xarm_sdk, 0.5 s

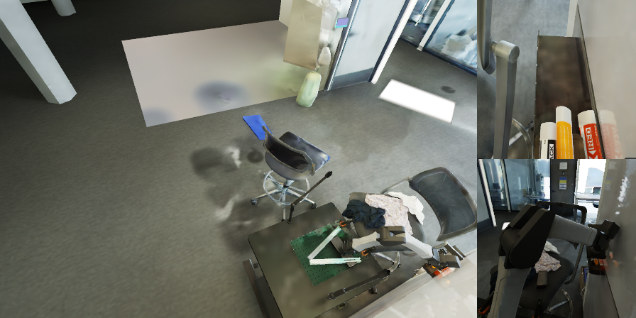R 407 -301 167, 82 -5 -57, -3 -100 5, 29. Camera -874 -213 1658, 26 59 -76, 91 -41 0
arm.set_servo_cartesian([407.2, -301.4, 166.9, 175.2, -55.2, 2.2])
arm.set_gripper_position(328)

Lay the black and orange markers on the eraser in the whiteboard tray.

arm.set_servo_cartesian([398.2, -304.4, 169.1, 170.4, -56.6, 6.5])
arm.set_gripper_position(258)
